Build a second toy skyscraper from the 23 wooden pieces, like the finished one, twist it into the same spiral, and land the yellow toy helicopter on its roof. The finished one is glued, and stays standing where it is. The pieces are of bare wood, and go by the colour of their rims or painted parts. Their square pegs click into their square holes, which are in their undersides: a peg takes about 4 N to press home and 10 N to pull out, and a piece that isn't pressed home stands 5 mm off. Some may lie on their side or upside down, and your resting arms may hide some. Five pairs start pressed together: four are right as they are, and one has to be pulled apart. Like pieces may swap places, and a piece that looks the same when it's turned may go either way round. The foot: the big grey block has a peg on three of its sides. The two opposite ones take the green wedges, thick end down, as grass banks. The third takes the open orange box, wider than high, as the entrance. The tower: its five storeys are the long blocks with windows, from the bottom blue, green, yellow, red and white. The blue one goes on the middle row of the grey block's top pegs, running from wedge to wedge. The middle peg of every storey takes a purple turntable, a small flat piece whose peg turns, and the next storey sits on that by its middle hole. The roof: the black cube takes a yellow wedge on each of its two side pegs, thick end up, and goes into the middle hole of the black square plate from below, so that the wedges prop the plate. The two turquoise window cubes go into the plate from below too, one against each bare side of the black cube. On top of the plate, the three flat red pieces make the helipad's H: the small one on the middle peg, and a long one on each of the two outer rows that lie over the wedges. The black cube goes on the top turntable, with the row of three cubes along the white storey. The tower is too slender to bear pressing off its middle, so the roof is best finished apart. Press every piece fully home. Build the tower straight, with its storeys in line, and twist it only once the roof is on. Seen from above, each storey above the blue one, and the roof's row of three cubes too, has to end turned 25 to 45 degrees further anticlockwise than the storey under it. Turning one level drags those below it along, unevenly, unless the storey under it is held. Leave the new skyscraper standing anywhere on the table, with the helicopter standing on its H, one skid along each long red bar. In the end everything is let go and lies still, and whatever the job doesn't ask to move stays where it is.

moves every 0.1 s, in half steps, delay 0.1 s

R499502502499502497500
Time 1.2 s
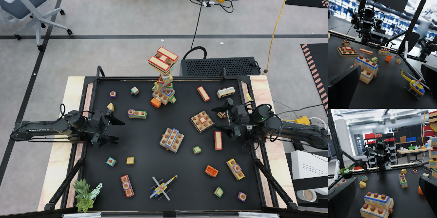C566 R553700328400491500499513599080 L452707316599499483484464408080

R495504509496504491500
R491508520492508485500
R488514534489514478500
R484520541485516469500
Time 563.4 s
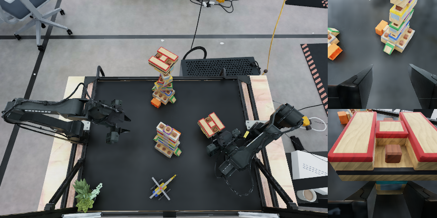C566 R561740323456548576586501550031 L461707322570572499499499400046

R438460475493500501490
R426444473491498500490
R411426474493496501490
R404406484495494502490
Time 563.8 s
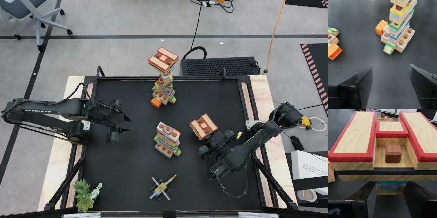C566 R544728317454552572585503552031 L461707322570572499499499400046

R403390495494494503490
R409378507496494507490
R419370519498494508490
R432366529502494508490
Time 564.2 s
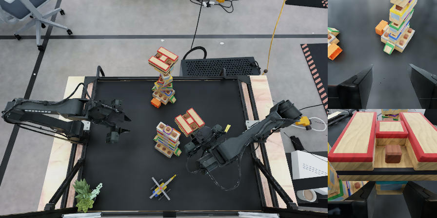C566 R526704319449552569583507556031 L461707322570572499499499400046

R447370539504496509490
R462382541505498507490
R475398537505498507490
R485424528503498506490
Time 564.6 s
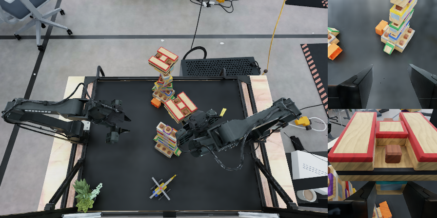C566 R518683326445547569581510557031 L461707322570572499499499400046

R492458519
R496482507
R499496502
hold
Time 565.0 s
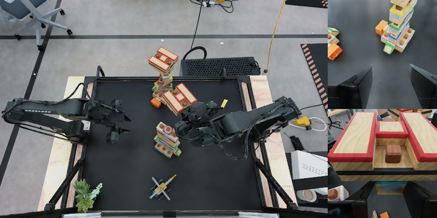C566 R517678328444546569581510558031 L461707322570572499499499400046

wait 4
R490500490501494498490
R470498463503480495490
R452494428505464491490
R442494409508456489490
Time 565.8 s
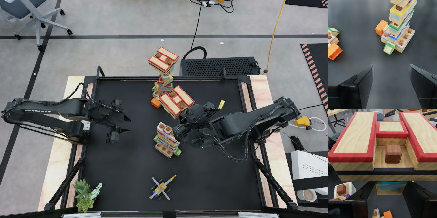C566 R512678321438547562573507568031 L461707322570572499499499400046

R449494410508456489490
R466494436506470494490
R486496472504486497490
R497496496
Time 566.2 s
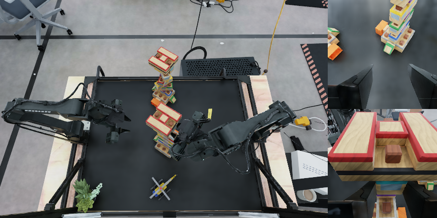C566 R505677308428548550557500582031 L461707322570572499499499400046

hold
hold
hold
R511506492
R519510485
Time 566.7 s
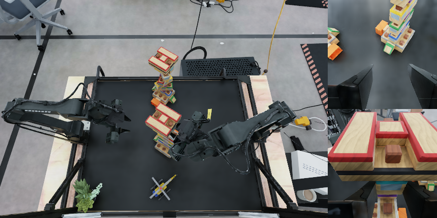C566 R505677308428548550556500583031 L461707322570572499499499400046

R521510482
R517508489
R511506492
R505508496 L499504502
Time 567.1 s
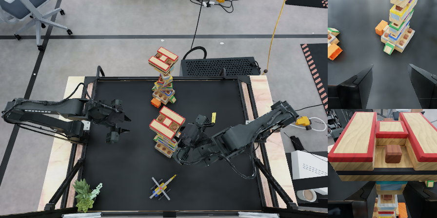C566 R509679306428548550556500583031 L461707322570572499499499400046

R501508498
R500508500
R501506498
R500506500
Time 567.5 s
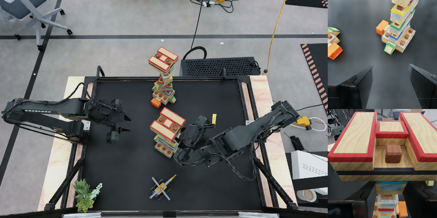C566 R509681305428548549556500583031 L461707322570572500500499400046

R501508498
R501508498
R501510498
R500506500
